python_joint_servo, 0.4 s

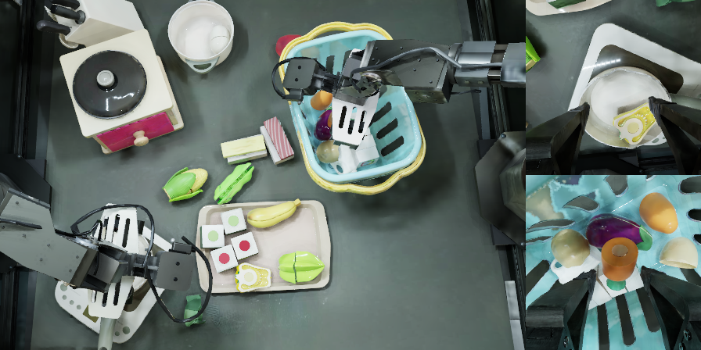R joints -22 4 27 0 55 -3, 125 -147 63, 1 4 -100, 96 -30 0, 43. L joints -24 -8 36 5 61 -19, -95 210 88, 8 -3 -100, -98 16 -8, 59. Camera -166 3 891, 23 0 -97, -4 -100 -1
right.servo_j([-0.380, 0.076, 0.472, -0.001, 0.967, -0.060])
right.gripper.move(0.043)
left.servo_j([-0.424, -0.131, 0.633, 0.092, 1.072, -0.324])
left.gripper.move(0.059)

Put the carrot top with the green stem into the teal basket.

right.servo_j([-0.381, -0.055, 0.289, 0.003, 1.258, -0.062])
right.gripper.move(0.054)
